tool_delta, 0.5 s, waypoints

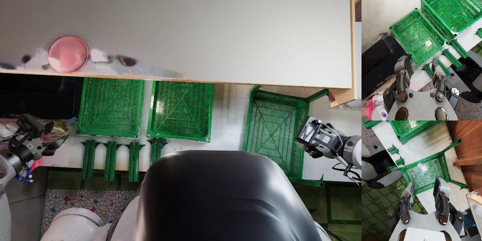R 371 717 78, -38 86 33, 51 -10 85, 51. L -403 776 97, 47 64 61, 76 6 -64, 49. Camera 1072, 0 99 17, 100 0 0

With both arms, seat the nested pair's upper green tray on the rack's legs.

R560469554531473444499 L454512555476494529499
